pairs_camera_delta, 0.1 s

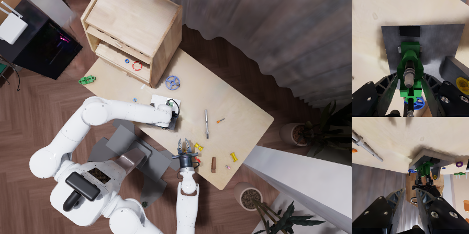R 43 137 1111, -7 -91 41, -100 9 3, 24. L -53 -34 1208, 4 -11 99, -97 -22 2, 44. Camera 1280, 0 -5 -100

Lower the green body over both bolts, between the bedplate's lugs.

R: position x=+0 y=+0 z=+0 grip=-1 | L: position x=+0 y=-2 z=+0 rotation rx=+0.3 ry=+0.1 rz=-0.2 grip=-41
